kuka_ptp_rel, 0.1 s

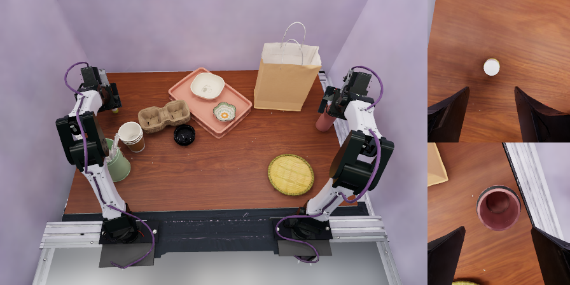R joints -22 100 78 -28 -1 -1, 415 -472 135, 59 -24 -77, -38 -93 0, 85. L joints 15 123 96 -24 1 0, 515 442 69, 60 16 -78, 26 -96 0, 60. Camera -165 15 947, 49 -1 -87, -2 -100 0

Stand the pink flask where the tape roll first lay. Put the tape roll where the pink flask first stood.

R: PTP_REL {A1 0.03, A2 -0.99, A3 1.77, A4 -2.81, A5 0.02, A6 0.03}
R: GRIP(85.6)
L: PTP_REL {A1 -0.02, A2 -1.68, A3 0.74, A4 -2.16, A5 -0.02, A6 -0.01}
L: GRIP(60.4)
